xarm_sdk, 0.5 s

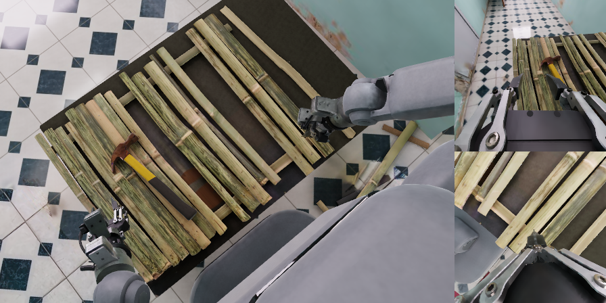R 252 -337 64, 18 19 -97, 73 -69 0, 0. L 416 220 182, 75 -11 -65, -15 -99 0, 50. Camera 140 43 1157, 19 -15 -97, -62 -78 0
right.set_servo_cartesian([251.6, -336.7, 63.9, -179.7, -15.2, 46.5])
right.set_gripper_position(3)
left.set_servo_cartesian([415.9, 219.6, 181.9, 180.0, -49.7, -8.5])
left.set_gripper_position(480)

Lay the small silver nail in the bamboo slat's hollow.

right.set_servo_cartesian([291.6, -397.4, 62.0, -180.3, -15.2, 26.7])
right.set_gripper_position(0)
left.set_servo_cartesian([415.9, 219.6, 182.0, 180.0, -49.7, -8.4])
left.set_gripper_position(486)
